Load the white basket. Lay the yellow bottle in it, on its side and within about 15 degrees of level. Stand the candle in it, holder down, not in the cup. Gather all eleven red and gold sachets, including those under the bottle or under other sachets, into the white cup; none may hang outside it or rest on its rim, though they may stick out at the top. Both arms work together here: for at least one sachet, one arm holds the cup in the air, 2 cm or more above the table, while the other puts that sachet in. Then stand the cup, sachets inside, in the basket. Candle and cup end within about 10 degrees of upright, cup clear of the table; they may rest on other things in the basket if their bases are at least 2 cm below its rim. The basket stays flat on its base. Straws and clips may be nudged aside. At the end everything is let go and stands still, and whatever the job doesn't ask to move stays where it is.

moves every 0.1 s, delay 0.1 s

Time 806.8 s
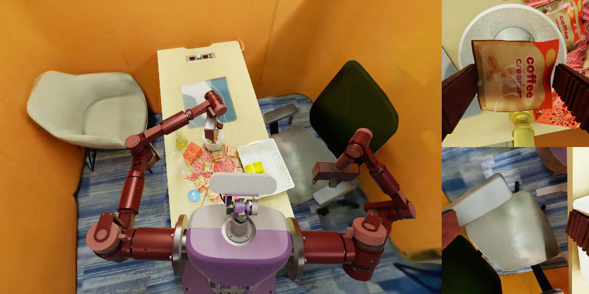C561 R614770347502600498400502506092e673748309 L486781420500600501486501401063e413720368

L499530501
L499538502
L499532501
L499524500
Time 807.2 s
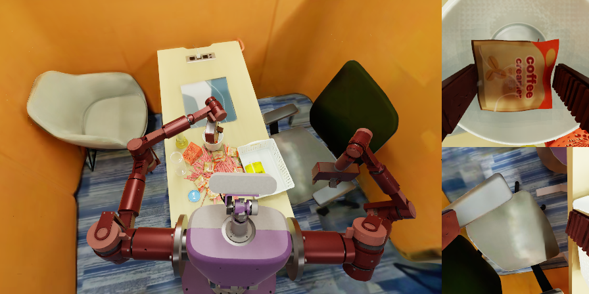C561 R614770347502600498400502506092e673748309 L486793421500600501486501401063e414724367

L499513500500500500514
L500503500500500500507
L500492500
L500484500
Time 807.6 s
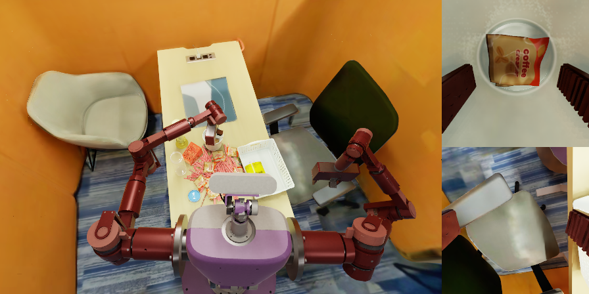C561 R614770347502600498400502506092e673748309 L486798421499600501486500401070e414726367

L500470500500509499500
L500457500500517498500
L504462496502530496500
L509471490503543495500
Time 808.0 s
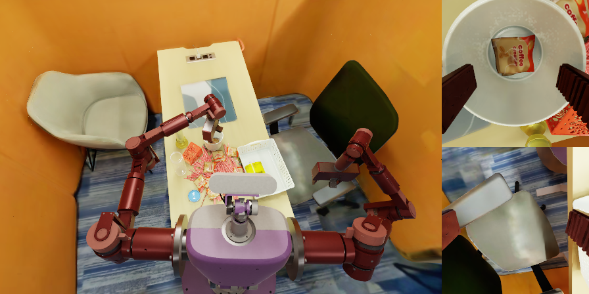C561 R614770347502600498400502506092e673748309 L486785421502600501465501406070e412722368

L516488478504544496517
L522501468504544496517
L524506465505545496500
L524506465506544496500e494517495
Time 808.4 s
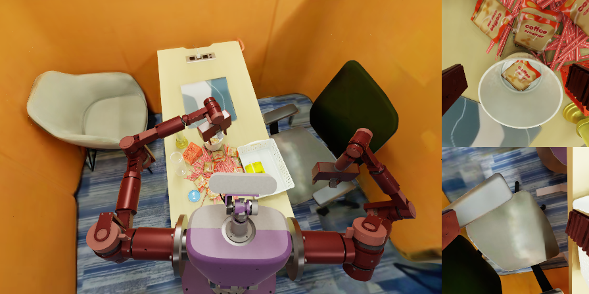C561 R614770347502600498400502506092e673748309 L495779408512599503409512459087e407722367

L524506465507544496500e496516495
L525507465508543496500
L524506465509543497500
L524506464509544497500
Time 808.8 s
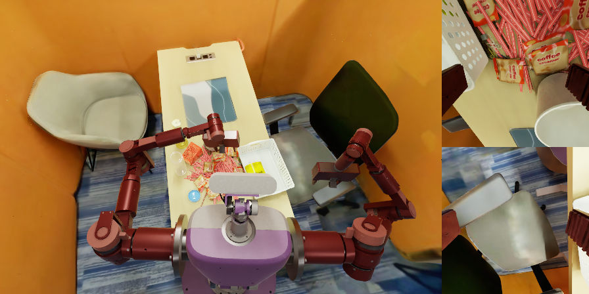C561 R614770347502600498400502506092e673748309 L506782392520598505406518529087e405727366

L525506465510544497500
L525506465512543497500
L519515472513543497500
L513523481513543498500
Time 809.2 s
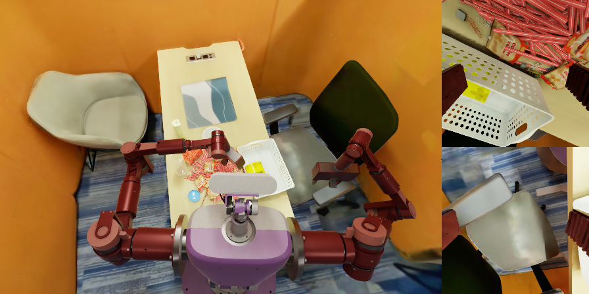C561 R614770347502600498400502506092e673748309 L516786378529596506448511585087e406730365

L512533492509528499500
L514540500505513499500
L511531502502506500500
L509519501e506490505
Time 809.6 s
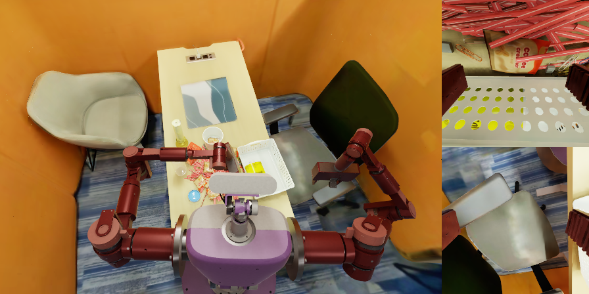C561 R614770347502600498400502506092e673748309 L520799376531595506474502596087e406734363

L505509500e502486506
hold
hold
hold
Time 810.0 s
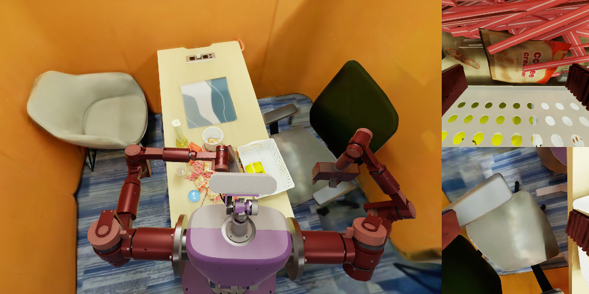C561 R614770347502600498400502506092e673748309 L522803375531595505475503597087e408732364

L504501503
L507502506500502500500
L507505505
L505507503500501500500e505484506
L503504501e502483506
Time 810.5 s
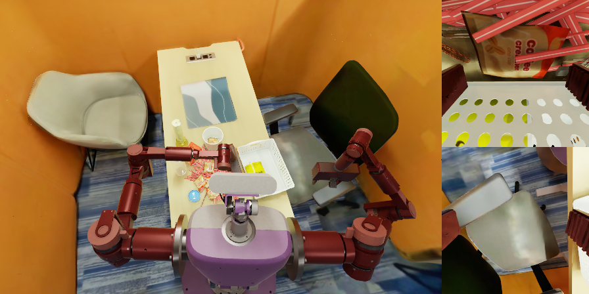C561 R614770347502600498400502506092e673748309 L524805377531595505476503597087e410732364

L500499503
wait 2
L500501500
L500502500
L500503500
L500503500e500484505
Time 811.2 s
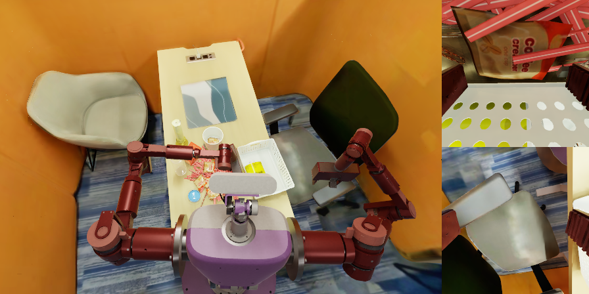C561 R614770347502600498400502506092e673748309 L524805378531595505477502597087e410727366

L500502500e500480506
L499501502
L500502501
L500502500
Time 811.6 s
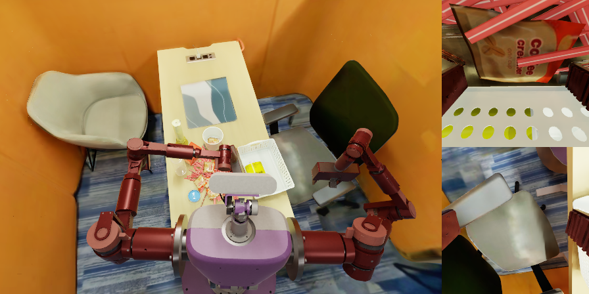C561 R614770347502600498400502506092e673748309 L525806377531595505477503597087e411723367

L500502500e501485504
L500503500e502482504
L500500500
L500500500
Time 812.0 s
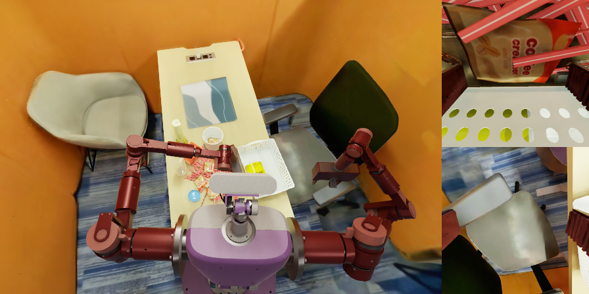C561 R614770347502600498400502506092e673748309 L525807378531595505477502597087e412719368

hold
hold
L500500499501500500460
L499500498501500500460
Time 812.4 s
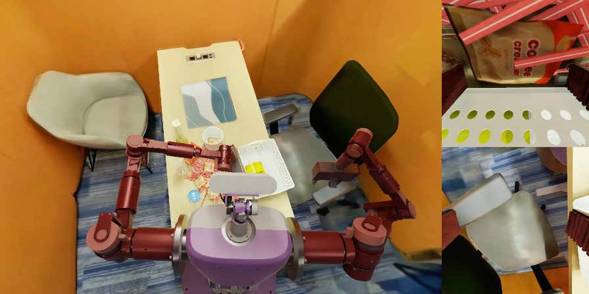C561 R614770347502600498400502506092e673748309 L525807378531595506477502597075e412719368

L499501498500500500483
L500500499500499500489e503486503
L500500499501499500489e503486503
L499500500501500501489
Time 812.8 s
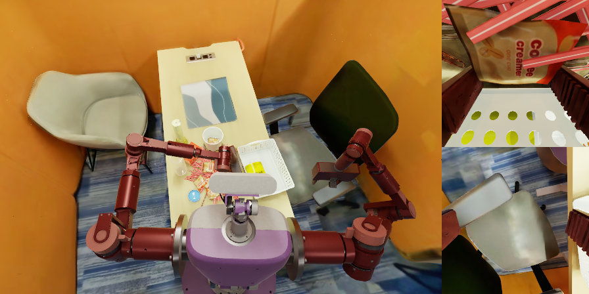C561 R614770347502600498400502506092e673748309 L525807377532595506476501597058e412716369

hold
hold
hold
hold
L500498500501500494490
